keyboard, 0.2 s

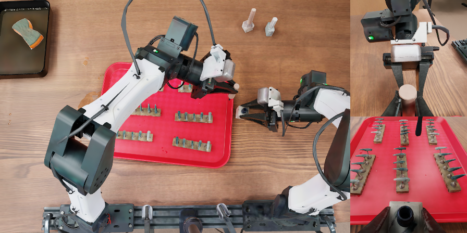R 193 801 258, -90 41 14, 16 2 99, 27. L 135 686 281, 91 36 -23, -23 -5 -97, 13. Camera 891, 0 96 29, 100 0 0

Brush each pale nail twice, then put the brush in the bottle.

R> f5 k1 x27 L> d15 f4 s3 e3 x13
